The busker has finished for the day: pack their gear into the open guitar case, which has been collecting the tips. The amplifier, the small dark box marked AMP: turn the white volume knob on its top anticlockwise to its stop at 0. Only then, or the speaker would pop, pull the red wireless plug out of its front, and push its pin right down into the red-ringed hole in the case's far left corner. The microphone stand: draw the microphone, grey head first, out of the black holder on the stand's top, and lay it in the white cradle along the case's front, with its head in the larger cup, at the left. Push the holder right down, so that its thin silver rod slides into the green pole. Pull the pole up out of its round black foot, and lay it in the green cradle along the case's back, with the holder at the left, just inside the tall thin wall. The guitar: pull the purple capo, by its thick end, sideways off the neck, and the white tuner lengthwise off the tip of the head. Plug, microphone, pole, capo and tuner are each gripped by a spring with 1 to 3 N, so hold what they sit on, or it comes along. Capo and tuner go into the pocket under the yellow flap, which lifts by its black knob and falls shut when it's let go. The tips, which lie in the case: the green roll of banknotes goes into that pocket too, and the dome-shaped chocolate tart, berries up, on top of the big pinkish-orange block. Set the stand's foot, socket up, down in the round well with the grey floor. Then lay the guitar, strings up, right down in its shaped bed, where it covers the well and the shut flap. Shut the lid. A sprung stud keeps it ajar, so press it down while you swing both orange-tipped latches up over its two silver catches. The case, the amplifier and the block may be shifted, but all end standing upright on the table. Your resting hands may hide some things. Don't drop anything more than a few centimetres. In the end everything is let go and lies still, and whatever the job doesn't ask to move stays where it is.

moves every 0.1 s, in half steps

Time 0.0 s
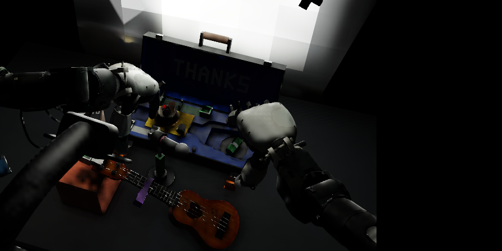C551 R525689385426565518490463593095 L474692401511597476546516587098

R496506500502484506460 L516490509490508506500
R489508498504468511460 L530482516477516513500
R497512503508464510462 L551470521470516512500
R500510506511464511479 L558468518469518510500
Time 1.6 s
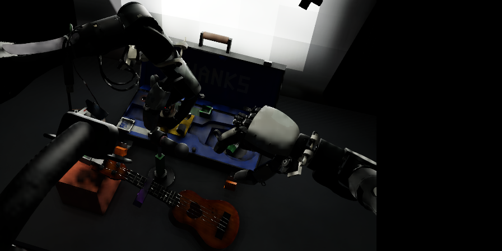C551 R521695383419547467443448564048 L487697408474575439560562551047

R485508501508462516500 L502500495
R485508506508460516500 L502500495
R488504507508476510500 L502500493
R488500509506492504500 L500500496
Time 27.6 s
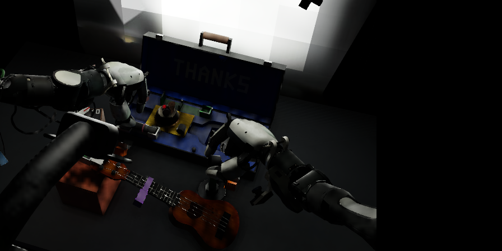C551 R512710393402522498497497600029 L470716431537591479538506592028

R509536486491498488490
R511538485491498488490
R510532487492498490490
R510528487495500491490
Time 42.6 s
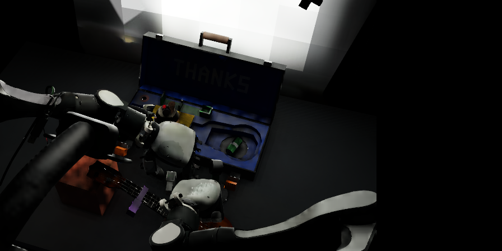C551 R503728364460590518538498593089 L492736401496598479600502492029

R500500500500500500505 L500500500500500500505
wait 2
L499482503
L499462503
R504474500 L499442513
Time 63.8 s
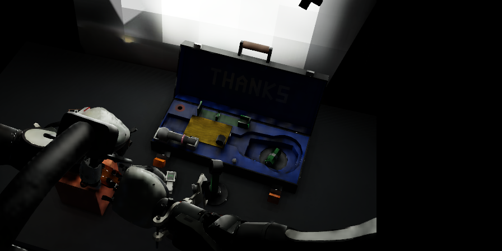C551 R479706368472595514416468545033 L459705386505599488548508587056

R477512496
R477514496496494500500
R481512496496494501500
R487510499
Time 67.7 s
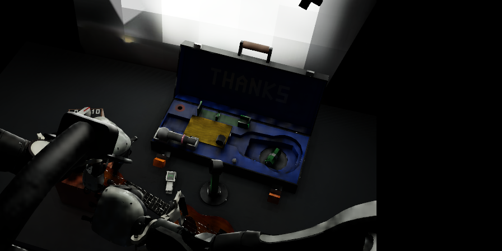C551 R469716363471595510414470542016 L459712385505599488548508588041

R490502480
R490500480
R491500482
R492498490
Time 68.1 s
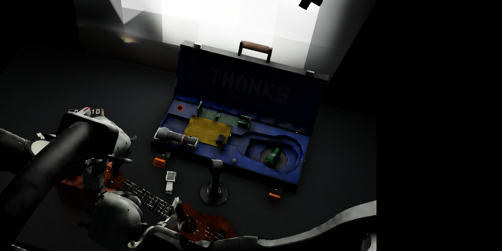C551 R468717360471595509414470542016 L459712386505599488548508588041

R494498496
hold
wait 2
R511472496
R524444495501502502490 L500500500
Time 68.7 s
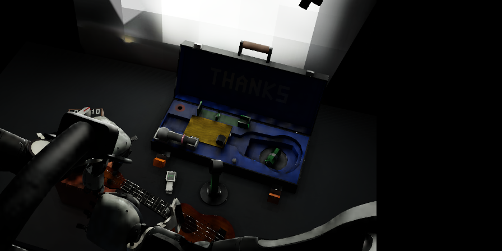C551 R468714359470595508414470542016 L459712386505599489548508588041

R523452500
R534456510507506502490 L500500500500500500521
R542454514510510505490 L500500500500500500521
R554440522514512503490 L500500500500500500515
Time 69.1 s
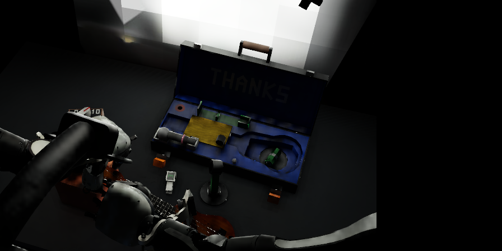C551 R472706360468594512416466543016 L458712386505599489547507588047

R541458518510510503490 L501500497499500498510
R545466523511510500490 L501500497499500498507
R554466529511512500490 L501500497500500500505
R566460537513516499490 L500500500500500500505
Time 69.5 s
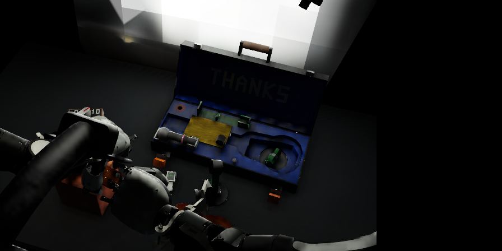C551 R481697364467592521421461547016 L458712386505599489547507588053

R549472528511512500490
R551484532508510499490 L502490499
R557490538506510498490 L502478499
R573490551509512496490 L504470499
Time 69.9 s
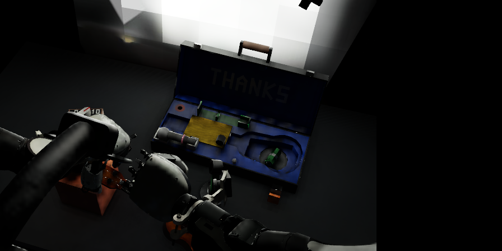C551 R490694369467591526424458549016 L458710386504599489547508588053

R562492543509510496490 L504476500
R560496543507508497490 L509474507
R562500545504506499490 L514470514
R572500554506508498490 L520464518
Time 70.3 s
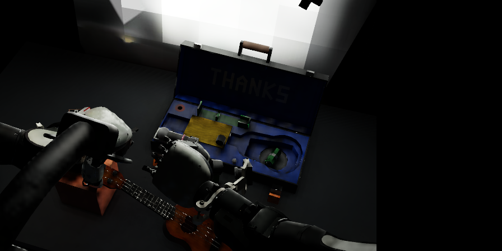C551 R500694377468590530425456550016 L460705387504599489548508587053

R557500542507508495490 L515474516
R554502541505504496490 L533486524500494496500
R556504545 L550494534502494495500
R571504556 L566496539502494495500
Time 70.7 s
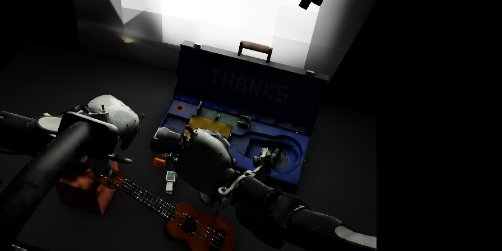C551 R509695384469590531426456551016 L465702393506599490543506590053

R555502543503502497490 L552496523
R553504542502500495490 L552498525502498495475
R551508549499496496490 L558502533502496495475
R564510559499496496490 L566504543502496495483
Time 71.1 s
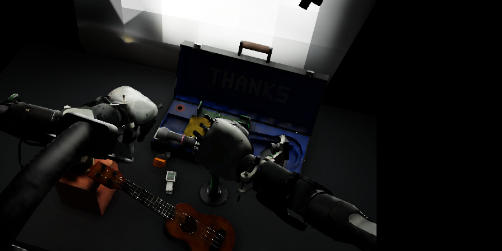C551 R518696391469591529424458549016 L474702399509599491541504591036

R571512563496500495490 L572504541502496495494
R571512561493500494490 L570504537
R567510562493498492490 L572504537503498497500
R548504546498500494490 L552502523
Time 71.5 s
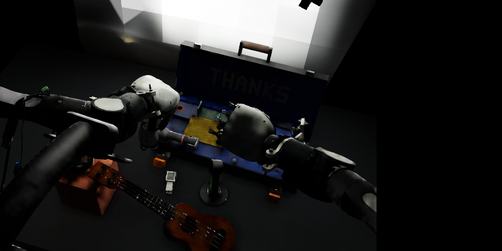C551 R529699400471593522421464550016 L484703406511599493539502592033

R548504546494502496490 L552506518501498497500
R552510546485502495490 L562510523500498496500
R562510560486502492490 L572514530500498496500
R550504547493504494490 L554510518
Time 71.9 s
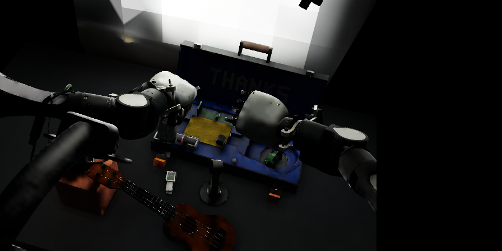C551 R538701407474596514420471553016 L494705412513599494536501593033

R542504542490506495490 L557514514501500497500
R542508542481508495490 L565522518
R545506551482510492490 L573528521501498497500
R534500538492508495490 L574532514
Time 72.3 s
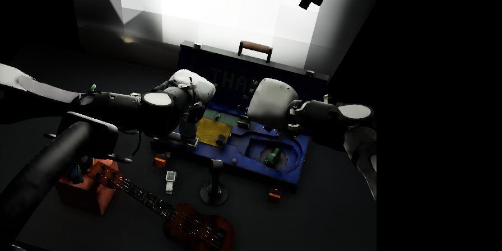C551 R547703415479598503422482560016 L506709417515599495534499594033

R514498520 L570532509
R502498506 L562530506
L553524503502500499500
L532516500
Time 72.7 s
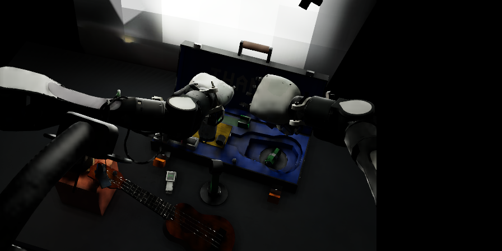C551 R548703417479598503423482561016 L515713419516599496534498594033

L523516498
L519518499
L517520500
L517518500
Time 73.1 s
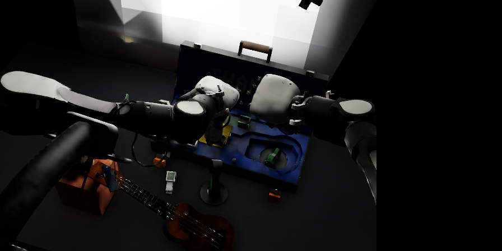C551 R547703417479598503423482561016 L518716420516599497533498594033

L515516499
L513514499
L513512499
L513512499
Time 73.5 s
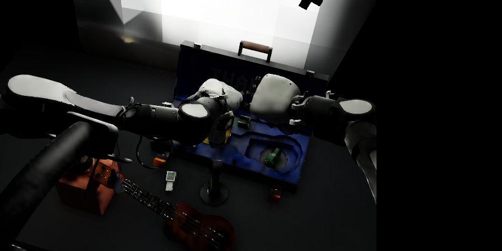C551 R547703417479598503423482561016 L520719420515599497533498594033

L510508498
L506504498
L503502497
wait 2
L501512497
